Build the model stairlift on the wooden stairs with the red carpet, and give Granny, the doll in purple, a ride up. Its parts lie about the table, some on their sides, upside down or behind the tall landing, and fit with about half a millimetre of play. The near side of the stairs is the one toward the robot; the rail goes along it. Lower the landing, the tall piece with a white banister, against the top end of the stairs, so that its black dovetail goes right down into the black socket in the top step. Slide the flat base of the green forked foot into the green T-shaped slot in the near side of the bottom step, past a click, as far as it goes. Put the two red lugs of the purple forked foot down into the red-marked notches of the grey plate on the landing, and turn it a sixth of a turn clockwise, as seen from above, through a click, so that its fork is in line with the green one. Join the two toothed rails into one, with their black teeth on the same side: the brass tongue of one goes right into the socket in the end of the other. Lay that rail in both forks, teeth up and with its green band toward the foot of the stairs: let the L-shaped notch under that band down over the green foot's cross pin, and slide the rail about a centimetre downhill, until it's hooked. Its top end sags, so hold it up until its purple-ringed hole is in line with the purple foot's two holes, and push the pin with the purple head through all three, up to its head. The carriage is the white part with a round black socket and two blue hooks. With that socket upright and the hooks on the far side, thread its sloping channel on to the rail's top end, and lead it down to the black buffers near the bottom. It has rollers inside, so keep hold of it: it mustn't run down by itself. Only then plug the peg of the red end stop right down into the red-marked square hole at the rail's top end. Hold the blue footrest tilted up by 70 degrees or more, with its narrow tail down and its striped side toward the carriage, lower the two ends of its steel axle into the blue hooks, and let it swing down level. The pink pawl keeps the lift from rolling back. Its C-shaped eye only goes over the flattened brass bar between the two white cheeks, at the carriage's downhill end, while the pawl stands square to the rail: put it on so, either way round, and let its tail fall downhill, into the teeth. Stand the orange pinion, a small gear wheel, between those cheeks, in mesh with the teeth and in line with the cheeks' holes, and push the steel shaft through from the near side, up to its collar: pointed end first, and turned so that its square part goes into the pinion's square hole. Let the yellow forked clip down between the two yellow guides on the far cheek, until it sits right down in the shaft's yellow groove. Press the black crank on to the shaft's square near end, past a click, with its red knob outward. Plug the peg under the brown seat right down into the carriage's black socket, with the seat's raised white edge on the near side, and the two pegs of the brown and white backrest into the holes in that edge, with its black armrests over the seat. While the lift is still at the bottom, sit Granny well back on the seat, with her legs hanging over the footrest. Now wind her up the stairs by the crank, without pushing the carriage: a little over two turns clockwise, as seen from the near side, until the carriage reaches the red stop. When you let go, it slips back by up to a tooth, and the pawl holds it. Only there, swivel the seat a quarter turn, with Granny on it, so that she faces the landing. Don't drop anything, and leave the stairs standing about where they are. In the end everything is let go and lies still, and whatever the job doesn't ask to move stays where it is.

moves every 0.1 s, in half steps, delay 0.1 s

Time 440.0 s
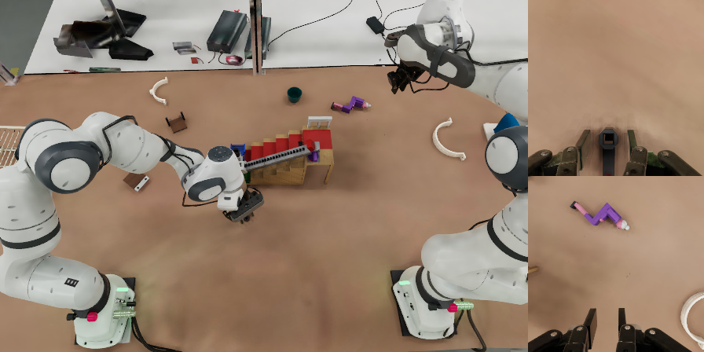C564 R613733450500600500593500537027e632642334 L481800357516596479420500440043e389656342

L500500500500500500460
L500500500500500500460
L500500500500500500473
L500500500500500500480
L500500500500500500480
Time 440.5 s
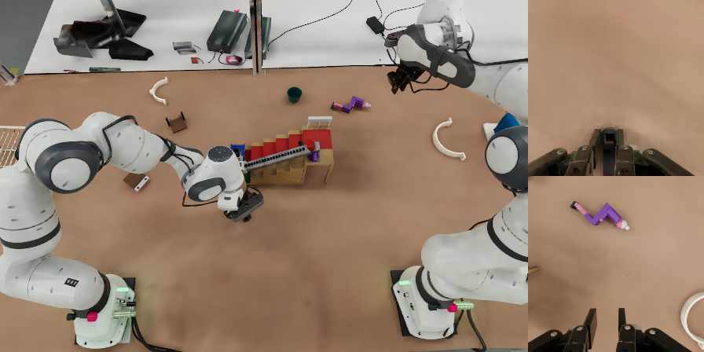C564 R613733450500600500593500537027e632642334 L481800357516596479420500440020e389656342

L500500500500500500480
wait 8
L500494500
L500488500
L500480500
L498472499
L497462498
L491454499
L484446500
